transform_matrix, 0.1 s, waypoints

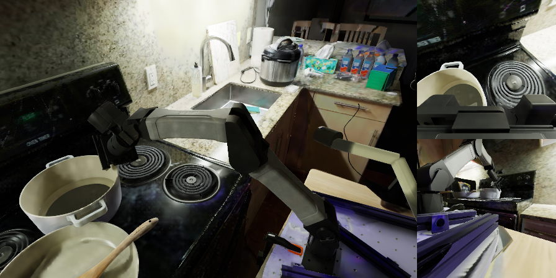R 603 117 148, 73 -20 -65, -36 -92 -13, 50. Camera 65 471 629, 42 -72 -55, -86 -51 0
matrix: 0.575 -0.361 0.734 0.603 -0.330 -0.924 -0.196 0.117 0.748 -0.130 -0.650 0.148; gripper: 0.050

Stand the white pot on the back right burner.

matrix: 0.575 -0.337 0.745 0.611 -0.318 -0.932 -0.176 0.119 0.754 -0.136 -0.643 0.140
